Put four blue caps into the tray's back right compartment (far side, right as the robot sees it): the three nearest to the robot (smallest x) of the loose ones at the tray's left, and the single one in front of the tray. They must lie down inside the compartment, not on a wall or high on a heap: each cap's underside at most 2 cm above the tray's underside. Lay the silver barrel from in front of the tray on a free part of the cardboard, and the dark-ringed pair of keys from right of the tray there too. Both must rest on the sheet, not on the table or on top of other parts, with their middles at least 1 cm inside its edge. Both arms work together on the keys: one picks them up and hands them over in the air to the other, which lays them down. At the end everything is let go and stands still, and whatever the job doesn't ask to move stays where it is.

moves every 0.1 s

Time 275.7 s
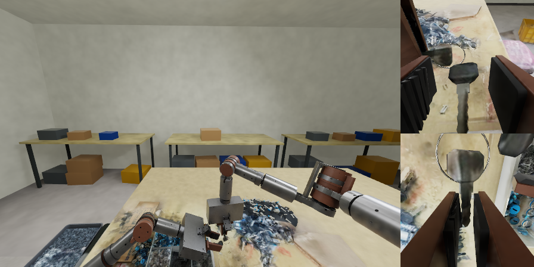C512 R525635370499600500401499483009e596575342 L520634358593537504504500400037e397641312 E500512

L509502500
L504501500500500500479
L501500499500500500479
L500499500500500500493
L500499500500500500494
L500500500500500500494
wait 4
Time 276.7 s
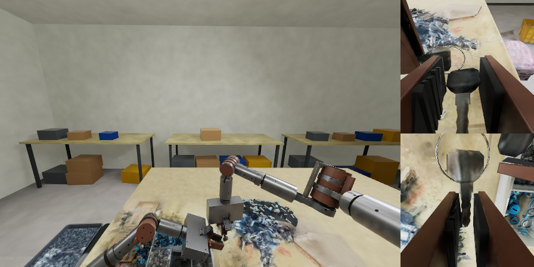C512 R525635370499600500401499483009e596575342 L522635358593537504504500400023e399641312 E500512

R500500500500499500518
R500500500500500500518
hold
hold
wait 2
R501492501
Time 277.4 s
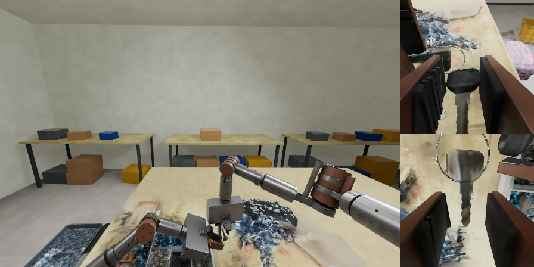C512 R525635371500600500401500483026e596575342 L522635358593537504504500400023e398641312 E500512

R502485503
R506480503501500500510 L492499500
R510476502501500500510 L484500500
R524483496500500500538 L468501508500499501490
R536491489500500500536 L455501515499498502490
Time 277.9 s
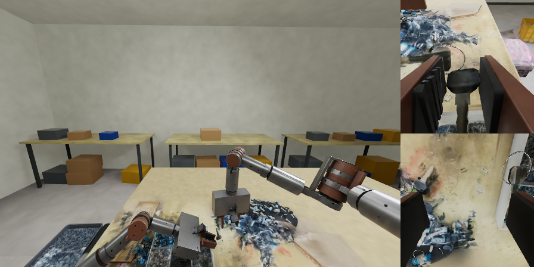C512 R533625370499600501401500483065e602570343 L512634360592538504505500400023e391640312 E500512

R535495489500500500514 L448502524498497502504
R531496490 L445502528499496502500
R521497494 L444502530499496503500
R513498497 L445502530498496503500
R506499498 L445501530498496503500
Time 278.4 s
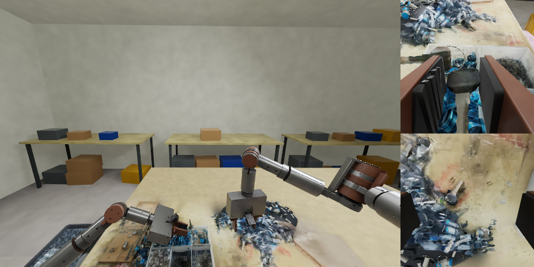C512 R545624366500600501401500483072e616571342 L482636374590543508511497401023e371636314 E500512

L445501529498496503500
L445501530499496502500
L445501530499496502500
L445501529498496503500
L445501529498496503500
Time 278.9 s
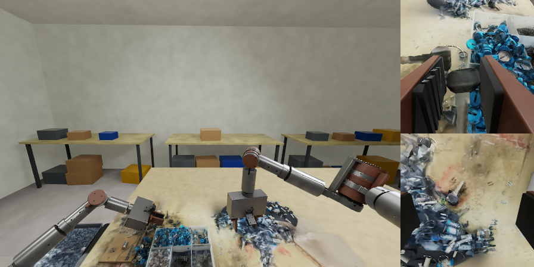C512 R545624366500600501401500483072e616571342 L453637390587548513518494402023e357628315 E500512

L445500530498496502500
L445500530498496502500
L447500529499496503500
L449500527499496503500
L459506523499497502500
